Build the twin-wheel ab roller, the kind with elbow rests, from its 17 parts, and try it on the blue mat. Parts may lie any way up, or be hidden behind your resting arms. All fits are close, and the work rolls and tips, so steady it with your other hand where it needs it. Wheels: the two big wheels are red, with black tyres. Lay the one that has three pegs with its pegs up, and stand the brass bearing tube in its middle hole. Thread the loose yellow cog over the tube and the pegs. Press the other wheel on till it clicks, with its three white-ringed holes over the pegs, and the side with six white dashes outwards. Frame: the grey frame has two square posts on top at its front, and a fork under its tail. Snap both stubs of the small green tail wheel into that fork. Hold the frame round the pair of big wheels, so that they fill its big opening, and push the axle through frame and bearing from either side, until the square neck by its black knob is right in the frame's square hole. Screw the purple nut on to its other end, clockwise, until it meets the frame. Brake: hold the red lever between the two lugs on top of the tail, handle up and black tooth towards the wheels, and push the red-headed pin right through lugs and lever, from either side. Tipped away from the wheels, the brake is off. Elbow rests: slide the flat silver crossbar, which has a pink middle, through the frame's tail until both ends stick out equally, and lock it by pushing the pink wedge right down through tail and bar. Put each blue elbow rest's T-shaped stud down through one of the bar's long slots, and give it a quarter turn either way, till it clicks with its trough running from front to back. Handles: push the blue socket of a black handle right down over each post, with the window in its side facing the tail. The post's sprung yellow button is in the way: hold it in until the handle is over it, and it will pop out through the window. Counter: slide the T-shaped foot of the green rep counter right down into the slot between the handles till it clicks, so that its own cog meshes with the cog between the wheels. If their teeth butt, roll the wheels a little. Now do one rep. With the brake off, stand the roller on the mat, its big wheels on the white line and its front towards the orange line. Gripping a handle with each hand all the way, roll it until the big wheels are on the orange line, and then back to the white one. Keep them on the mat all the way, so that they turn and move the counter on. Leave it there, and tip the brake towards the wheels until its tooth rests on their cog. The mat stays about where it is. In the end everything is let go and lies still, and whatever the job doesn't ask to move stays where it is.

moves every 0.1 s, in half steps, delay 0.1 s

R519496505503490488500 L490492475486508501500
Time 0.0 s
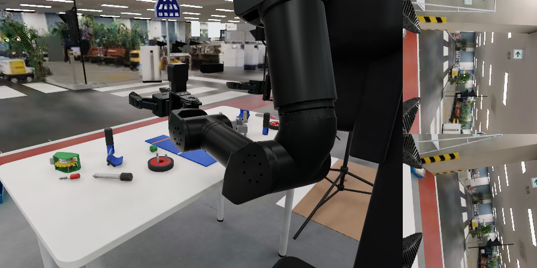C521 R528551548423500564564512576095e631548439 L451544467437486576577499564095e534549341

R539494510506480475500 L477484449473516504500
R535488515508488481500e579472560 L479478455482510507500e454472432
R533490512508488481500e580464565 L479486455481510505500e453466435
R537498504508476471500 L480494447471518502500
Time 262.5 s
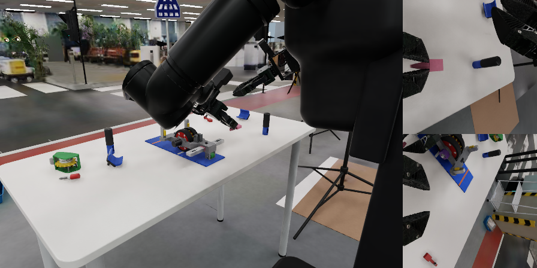C521 R531559521417555513510492599036e661520480 L530584493555562555561515422012e481532374

R494506457505476506500 L454460462523498500490
R493502459508476507500 L454466458523498500490
R494506457507476505500 L452466456523498500490
R490504459505476506500 L452470456523498500490
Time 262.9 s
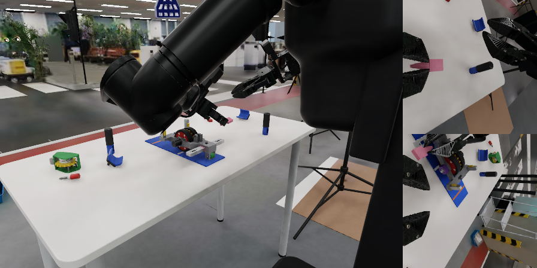C521 R529558513413550501494486599036e664517479 L521576485555553565561528426012e477529358

R492504461506476508500 L451470457523498500490
R492504461508478507500 L449472456520498499490
R492504461508478507500 L447472456521498501490
R489502460506476508500 L448472457521498501490
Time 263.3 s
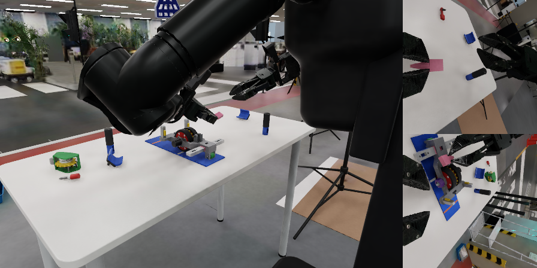C521 R527558505411545489478480596036e664515481 L511570477554541573562540432012e476525345

R489502463506476508500 L448474457520498499490
R484502457509470508500 L467486475513498500490
R479500448512466511500 L488500492
R476502447512466511500
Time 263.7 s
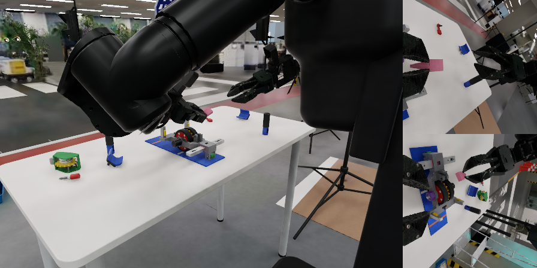C521 R524558496412540474461472588036e661516484 L502566470553533578562547438012e476521338

R473504447512466511500
R470504452512466511500 L503498500
R470504460509470511500 L503498500
R475502472507478509500
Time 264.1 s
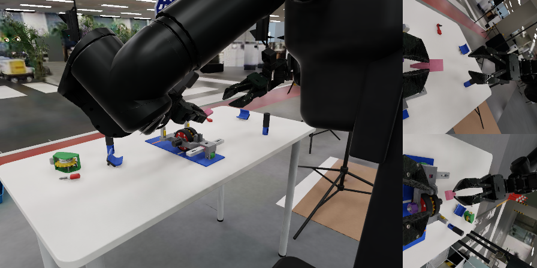C521 R520559485418537456443462573036e654521487 L503566470553533578562547438012e476521338

R478502479505486506500
R479504483502490506500
R482504484501492504500
R484504487501494502500
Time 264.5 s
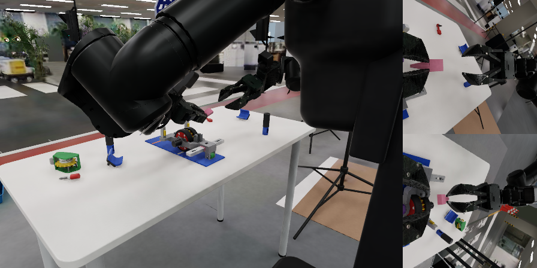C521 R516560481421535449438457566036e648526488 L503566470553533578562547438012e476521338

R486502488502494503500
R486502488502494503500
R487504487501494502500
R488502489501494502500
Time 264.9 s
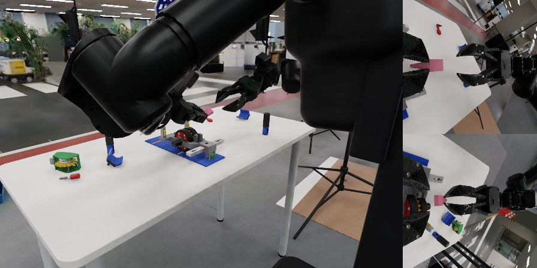C521 R514561479423535447436455563036e644528488 L503566470553533578562547438011e476521338

R492500493
R495498497
R498500497
R499500496
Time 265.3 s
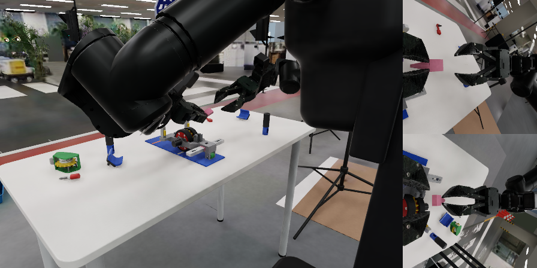C521 R513561478424535445435454561036e643529488 L503566470553533578562547438011e476521338

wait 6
R487504490
R476506483502500499500
R474504477
R483500485
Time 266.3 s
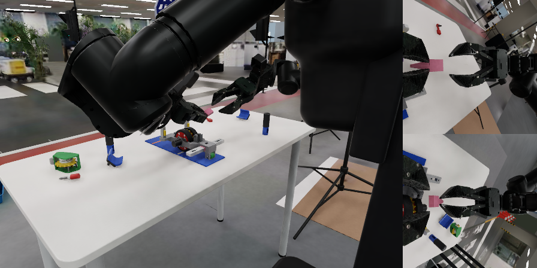C521 R510562476424536445435455561036e641530488 L503566470553533578562547438011e476521338

R487504490
R487504493
R487506493
R488506494
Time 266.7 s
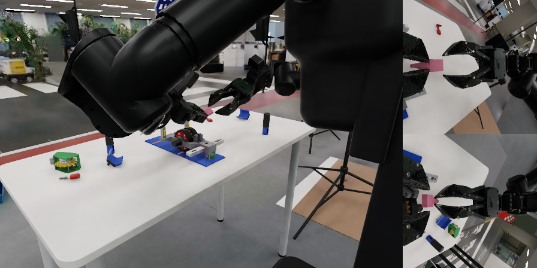C521 R507563474424535445435454560036e639532487 L503566470553533578562547438011e476521338

R488506494
R488506494
R492506496
R497504500502502499465
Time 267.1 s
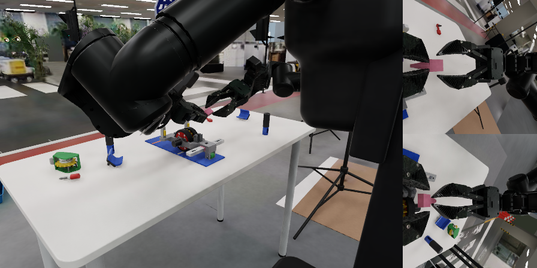C521 R505564472424535445435454560036e637533487 L503566470553533578562547438011e476521338

R500502503502502499465
R500500500500500500474
R501500502500500500480
R501500502500500500480
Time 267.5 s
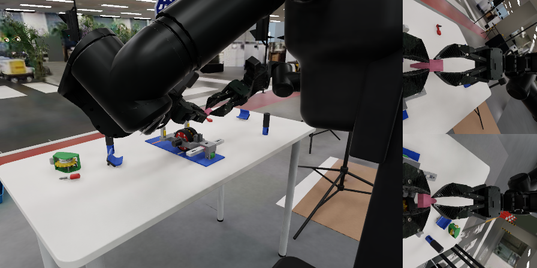C521 R504564472424536446435454561021e637533487 L503565470553533578562548438011e476521338

R501500502500500500480
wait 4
L500500500499500498514
L500500500499500498514
L498500501500500500512
L498500501500500500505
hold
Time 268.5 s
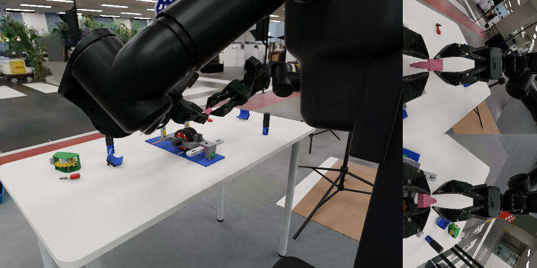C521 R505564472424536446435454560021e637533487 L503565470553533578562547438023e476521338

hold
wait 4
L484490477
L468480454
L462480449
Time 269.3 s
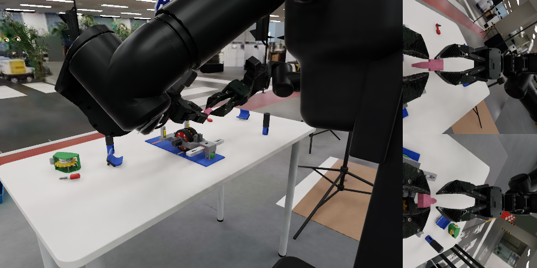C521 R504564472424536446435454561021e636533487 L501564467554532578562547438023e476519336

R499504496510492497490 L465480449
R500506490521482494490 L464480445
R497498490517482496490 L468484454
R495496491517484496490 L464488455
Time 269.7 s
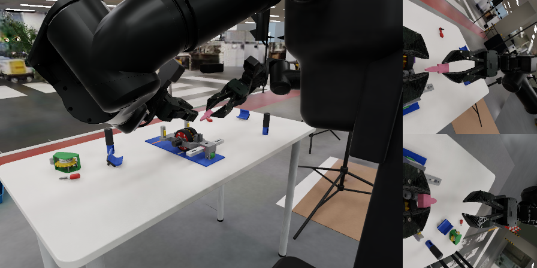C521 R505565471429543444430451552021e634533489 L494559457554532578562547438023e474511329

R498502491519482495490 L457484450499500498500
R497498490519482495490 L450486447
R495498491519482495490 L449486449
R496498488521482494490 L449486449500498503500
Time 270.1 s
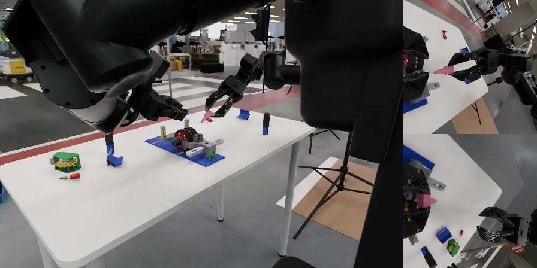C521 R505566470438553442422449536021e630531493 L486556448554532578563546437023e473504324

R494498489519482495490 L449488451
R493498485522478495490 L471496470
R493500485527474492490 L488502489
R493498485529472492490
